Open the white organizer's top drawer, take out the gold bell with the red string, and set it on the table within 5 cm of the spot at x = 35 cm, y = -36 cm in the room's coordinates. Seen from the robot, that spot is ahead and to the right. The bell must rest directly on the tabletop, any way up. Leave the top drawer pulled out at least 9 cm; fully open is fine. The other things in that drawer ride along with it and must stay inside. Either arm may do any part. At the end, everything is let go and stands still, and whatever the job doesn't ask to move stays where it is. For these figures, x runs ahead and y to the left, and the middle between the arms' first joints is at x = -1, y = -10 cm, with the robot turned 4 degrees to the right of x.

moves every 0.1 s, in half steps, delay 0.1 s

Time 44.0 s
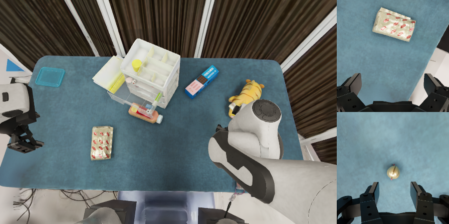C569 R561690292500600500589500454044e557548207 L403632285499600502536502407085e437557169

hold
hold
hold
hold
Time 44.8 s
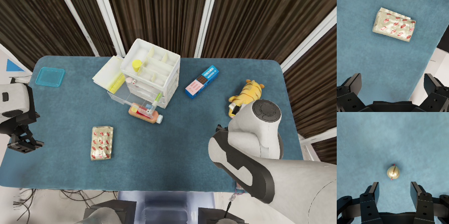C569 R561690292500600500589500454044e557548207 L403632285499600502536502407085e437557169

done
